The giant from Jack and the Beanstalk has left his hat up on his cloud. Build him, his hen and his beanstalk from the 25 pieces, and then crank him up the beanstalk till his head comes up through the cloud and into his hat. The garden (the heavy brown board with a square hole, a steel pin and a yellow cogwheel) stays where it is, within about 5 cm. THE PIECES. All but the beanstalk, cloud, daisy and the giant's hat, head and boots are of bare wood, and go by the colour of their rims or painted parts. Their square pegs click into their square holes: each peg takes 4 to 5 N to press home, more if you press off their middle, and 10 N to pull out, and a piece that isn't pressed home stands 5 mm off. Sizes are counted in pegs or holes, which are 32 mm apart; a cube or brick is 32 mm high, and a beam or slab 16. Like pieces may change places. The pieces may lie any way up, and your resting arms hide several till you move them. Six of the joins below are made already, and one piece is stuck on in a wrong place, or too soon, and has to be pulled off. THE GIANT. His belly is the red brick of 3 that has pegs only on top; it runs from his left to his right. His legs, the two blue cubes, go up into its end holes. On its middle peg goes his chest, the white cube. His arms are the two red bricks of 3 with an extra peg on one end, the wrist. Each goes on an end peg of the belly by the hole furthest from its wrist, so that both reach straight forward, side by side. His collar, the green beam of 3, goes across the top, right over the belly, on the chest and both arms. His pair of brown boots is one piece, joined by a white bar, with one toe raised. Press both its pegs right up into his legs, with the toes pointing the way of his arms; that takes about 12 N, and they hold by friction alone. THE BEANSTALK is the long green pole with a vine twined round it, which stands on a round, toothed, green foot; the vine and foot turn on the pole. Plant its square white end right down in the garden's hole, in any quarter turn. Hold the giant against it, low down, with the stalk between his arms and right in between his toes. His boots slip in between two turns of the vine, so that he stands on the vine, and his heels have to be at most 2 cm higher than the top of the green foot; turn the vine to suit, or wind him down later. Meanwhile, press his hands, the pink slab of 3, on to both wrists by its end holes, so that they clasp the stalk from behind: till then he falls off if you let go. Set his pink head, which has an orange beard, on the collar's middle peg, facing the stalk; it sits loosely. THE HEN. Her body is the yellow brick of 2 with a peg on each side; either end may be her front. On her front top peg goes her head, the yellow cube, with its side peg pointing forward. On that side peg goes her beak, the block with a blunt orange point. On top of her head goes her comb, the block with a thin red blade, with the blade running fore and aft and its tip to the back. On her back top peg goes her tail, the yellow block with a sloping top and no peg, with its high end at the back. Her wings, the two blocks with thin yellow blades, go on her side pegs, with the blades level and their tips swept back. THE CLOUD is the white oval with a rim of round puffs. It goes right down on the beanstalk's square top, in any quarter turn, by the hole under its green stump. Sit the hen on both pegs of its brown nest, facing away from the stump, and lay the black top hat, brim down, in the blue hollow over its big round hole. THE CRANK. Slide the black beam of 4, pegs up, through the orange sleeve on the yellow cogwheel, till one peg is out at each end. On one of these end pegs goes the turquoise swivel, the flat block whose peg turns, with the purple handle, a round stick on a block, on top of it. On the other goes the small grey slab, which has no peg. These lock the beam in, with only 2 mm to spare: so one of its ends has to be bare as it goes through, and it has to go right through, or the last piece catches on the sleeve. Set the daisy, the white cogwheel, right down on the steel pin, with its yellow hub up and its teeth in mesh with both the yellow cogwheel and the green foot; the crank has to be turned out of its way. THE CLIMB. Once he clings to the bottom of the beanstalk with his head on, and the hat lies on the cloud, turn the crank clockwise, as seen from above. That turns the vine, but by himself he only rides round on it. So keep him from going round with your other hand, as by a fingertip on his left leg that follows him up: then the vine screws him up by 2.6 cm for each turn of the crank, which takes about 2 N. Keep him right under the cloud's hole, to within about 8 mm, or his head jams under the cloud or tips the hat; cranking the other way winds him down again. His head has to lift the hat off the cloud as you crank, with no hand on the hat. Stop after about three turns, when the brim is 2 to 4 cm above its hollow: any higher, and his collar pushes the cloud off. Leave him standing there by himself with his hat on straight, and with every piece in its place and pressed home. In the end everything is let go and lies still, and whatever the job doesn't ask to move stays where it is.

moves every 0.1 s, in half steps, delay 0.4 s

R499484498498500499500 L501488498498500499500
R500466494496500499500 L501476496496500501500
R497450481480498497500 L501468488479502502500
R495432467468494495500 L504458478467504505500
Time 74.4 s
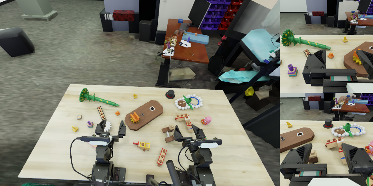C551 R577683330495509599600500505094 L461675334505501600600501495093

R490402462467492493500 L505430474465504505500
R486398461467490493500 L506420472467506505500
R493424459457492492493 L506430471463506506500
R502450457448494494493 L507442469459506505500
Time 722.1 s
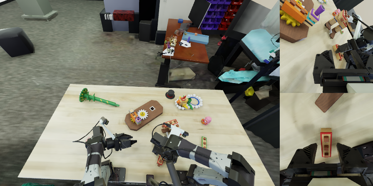C551 R539714287501600501589500455062 L494685308592526530539427444057

R499500502500500500460
R499500502500500500470
R499500502500500500470
R499500502500500500470
R500490500
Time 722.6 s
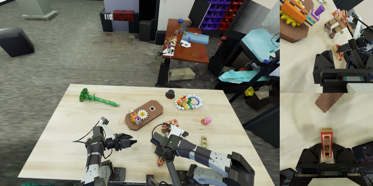C551 R539714287501600501589500455031 L494685308592526530539427444057

R502480501
R519454491496502493490
R536426481491504487490
R529396500496514493490
R522382519502524501490
R525372538507538506490
R528368547510544509490
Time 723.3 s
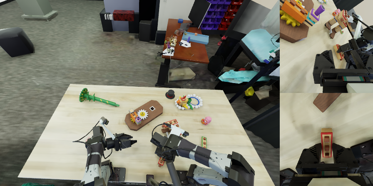C551 R541712286504600500589497455031 L494685308592526530539427444057

R539372554510552509490
R545378554510554509490
R558408560503562503490
R567436564496566499490
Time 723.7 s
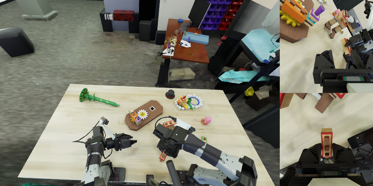C551 R542695292501600501582500443031 L494685308592526530539427444057

R568476563487564494490
R564498560483558493490
R544504537487540494490
R529500523492526498490
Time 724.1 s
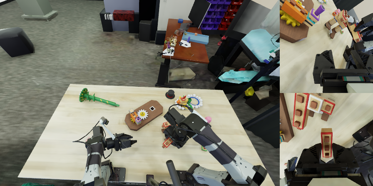C551 R548678304497600508560509421031 L494685308592526530539427444057

R513492506498512499490
R506488502500506500490
R502488501
R502488501
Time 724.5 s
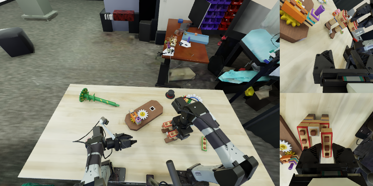C551 R558679313502600500534499406031 L494685308592526530539427444057

R501488502
R502488501
R501488502
R502488501
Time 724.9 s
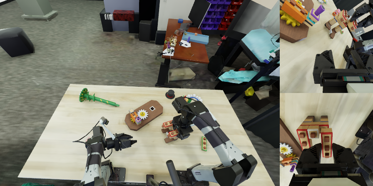C551 R559679313503600499532498405031 L494685308592526530539427444057

R501488502
R501488502
R501488502
R501488502
R502488501
R502490501
R502494499
R502496499
R502496501
R502496501
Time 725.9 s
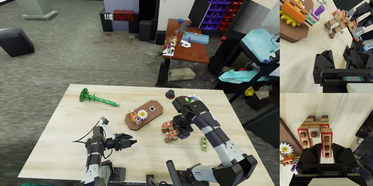C551 R559678314503600499532499405031 L494685308592526530539427444057

R500496500
hold
hold
hold
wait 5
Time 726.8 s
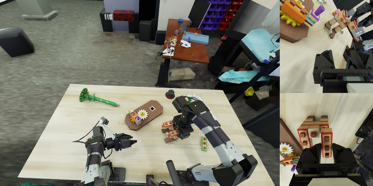C551 R559678314503600499531498405031 L494685308592526530539427444057

R499504504
R498510506
R498512506
R497516510
R495520511
R495520509
R498518508
R499516504
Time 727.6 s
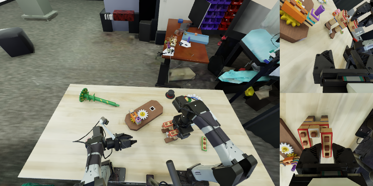C551 R559678314503600499531498405031 L494685308592526530539427444057

R499514502
R500514500
R500514500
R500514500
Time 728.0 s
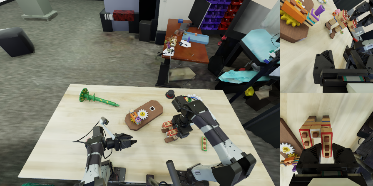C551 R558678315503600500531499405031 L494685308592526530539427444057

R500512500
R500512500
R500512500
R500512500
R500512500
R500512500
R500508500
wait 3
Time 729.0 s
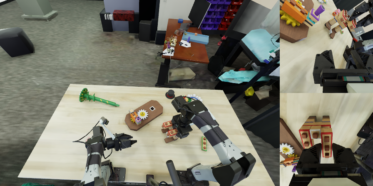C551 R558679315503600499531499405031 L494685308592526530539427444057

hold
hold
hold
hold
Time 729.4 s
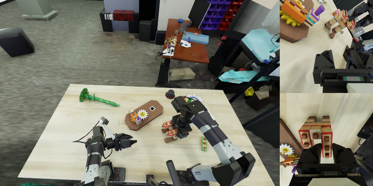C551 R558680315503600499531499405031 L494685308592526530539427444057

R498502499
R500504500498498499490
R500506500
R499506502496498499490
R499506502
R498506501
R498504501496500499490
R496506505498500499490
R495508511500498500490
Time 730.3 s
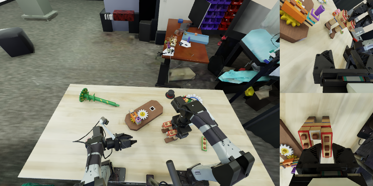C551 R558681315503600498531497405031 L494685308592526530539427444057

R496506507504498501490
R496508505505498504490
R498510501505498504490
R499506498505498504490
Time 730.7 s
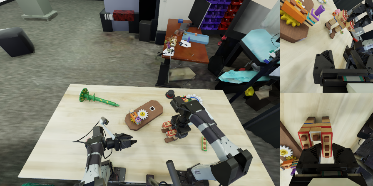C551 R558682315504600497531496405031 L494685308592526530539427444057

R499504498
hold
hold
hold
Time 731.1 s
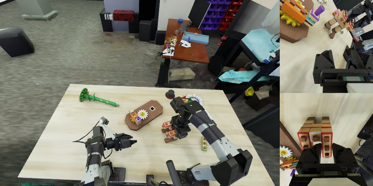C551 R558683315504600498531497405031 L494685308592526530539427444057

hold
hold
hold
hold
hold
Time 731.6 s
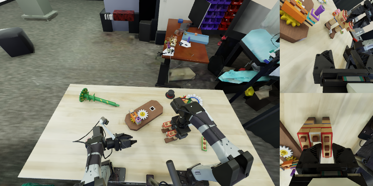C551 R558684315503600499531498405031 L494685308592526530539427444057

hold
R499508498
R499514496496502501490
R496516493493502502490
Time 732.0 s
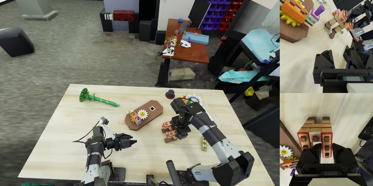C551 R558684315503600499531498405031 L494685308592526530539427444057

R494516490491502502490
R493520488489500501490
R492522485487500503490
R492526483485500502490
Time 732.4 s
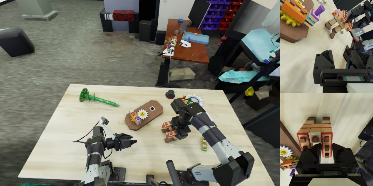C551 R558684315503600499531499405031 L494685308592526530539427444057

R491530481483500501490
R493532479481500501490
R494536476479502500490
R494536476477500500490
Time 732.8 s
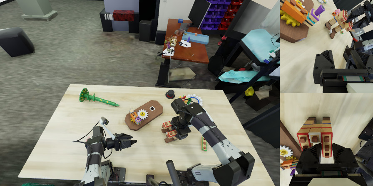C551 R559684315502600500531499405031 L494685308592526530539427444057

R494536478477500500490
R494536478478500498490
R494536478478500498490
R494536478478500498490
R494536478478502498490
R494536478478502498490
R494536478478500498490
R494536478478500498490
R494536478478500498490
R497516489490500499490
R500498500500500500490
R500496500
R499496498
R498496499499500502514
R498496499499500502510
R500496494496500499518
R503496488494500498508
R505486481492498498506
R508478473488496497500
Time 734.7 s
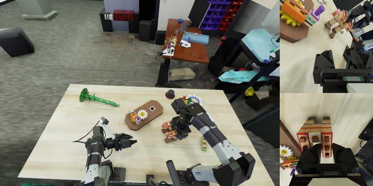C551 R559684315501600500531499405037 L494685308592526530539427444057

R506458487496488499500
R503438505505480504500
R527440508515464506500
R554452501521450506500
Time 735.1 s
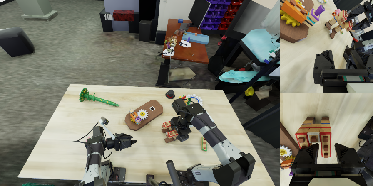C551 R559684314502600498532497405049 L494685308592526530539427444057

R590476475527438501500
R607490457536428498500
R617512466539424486500
R616524493544422477500
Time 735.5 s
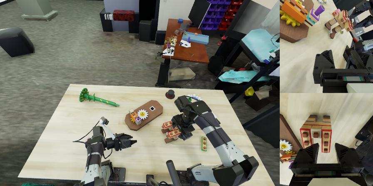C551 R561678315499600502541502409049 L494685308592526530539427444057

R614544530538422469506
R617558558531422465506
R621568565523424463508
R625572564519428462505
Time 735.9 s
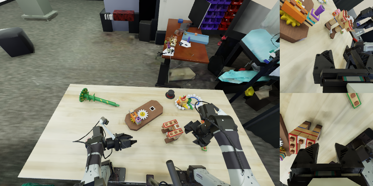C551 R580678306498599515561513422049 L494685308592526530539427444057

R618574539511438468505
R610574516506446472500
R582556504503460480500
R556540501504468487500
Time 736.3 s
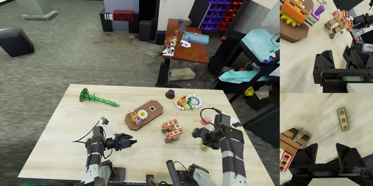C551 R598690306505597523581510443058 L494685308592526530539427444057

R534516514507476490500
R519502522508484492500
R512494524507490496500
R508494523507494498500
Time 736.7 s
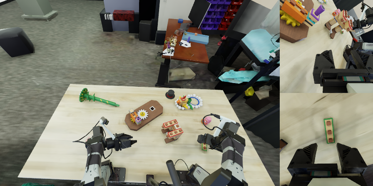C551 R613704303508597521591501459061 L494685308592526530539427444057

R507494521506496500500
R505494520506498500500
R505492520506498500500
R505492520506498500500
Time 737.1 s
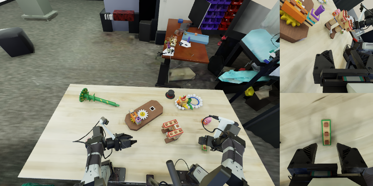C551 R615706303509597522594499466061 L494685308592526530539427444057

R505492520506498500500
R505492520506498500500
R505492520506498500500
R505492520506498500500
R505492518507498498500
R508490517507500498500
R507490512
R506490510
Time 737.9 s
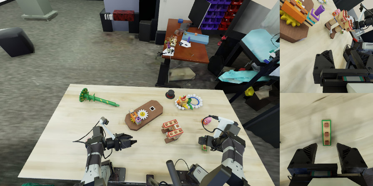C551 R615706303509597522594499467061 L494685308592526530539427444057

R504492507
R504492507
R506492508
R504492507
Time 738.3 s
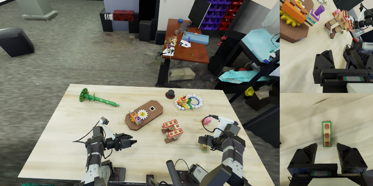C551 R615706304509597523594500467061 L494685308592526530539427444057

R504492507
R504492507
R505492505
R505492505
R505492505
R506500510
R507508512
R514518523505500495500
R519526528508500494500
R517530530508500494500
R511524520505500495500
R504522514
R500522506502500501500
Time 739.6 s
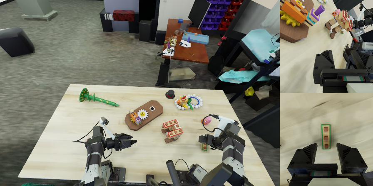C551 R617707306510596526594499467061 L494685308592526530539427444057

R494526500
R492528500497500503500
R492522498
R492522498497502503500
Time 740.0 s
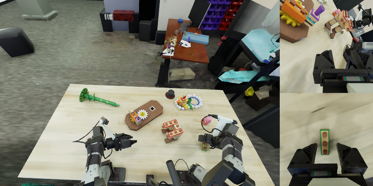C551 R619710309512595528595497468061 L494685308592526530539427444057

R491522495497502503500
R490522493495502505500
R490518493495502505500
R491512493
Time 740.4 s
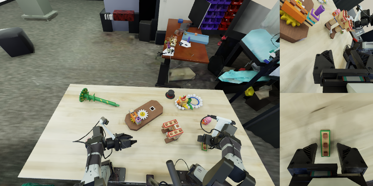C551 R618713309511595528595498468061 L494685308592526530539427444057

R493510496
R493508496
R495508496
R495508495
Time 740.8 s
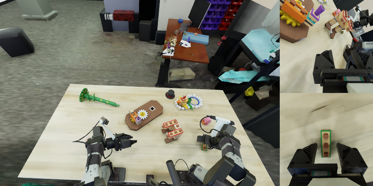C551 R618715309510596527595499468061 L494685308592526530539427444057

R495508495
R495508495
R495508495
R495508495
R495508495
R495506495
R499504498
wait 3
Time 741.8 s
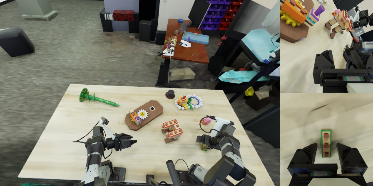C551 R617715309509596526595499468061 L494685308592526530539427444057

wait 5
R501500498501500498460
R500500500501500498460
R500500500500500500460
R500498500500500500470
R500498500501500498470
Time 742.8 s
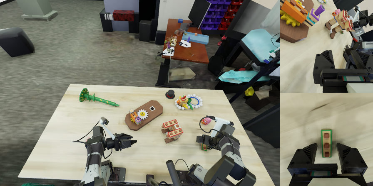C551 R617716309509596525594499467052 L494685308592526530539427444057

R500498500501500498470
hold
hold
hold
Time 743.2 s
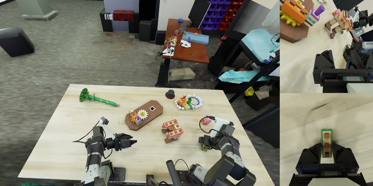C551 R617716308510596525594499467031 L494685308592526530539427444057

hold
R500488500
R500478500
R483454487492500506490
R470430475487500511490
R460402501490492507490
R453390526493484502490
R429392547495472503490
R413396550493468502490
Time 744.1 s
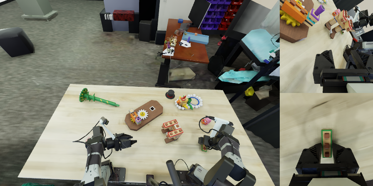C551 R615714307508597523595500468031 L494685308592526530539427444057

R401402543491466504490
R395408533489468503490
R391410517489470503490
R390410507489470501490
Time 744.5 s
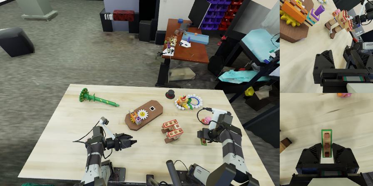C551 R607698315506597523598499480031 L494685308592526530539427444057

R387408504496468501490
R384408505500466500490
R394422508508470502490
R404438515512474503490
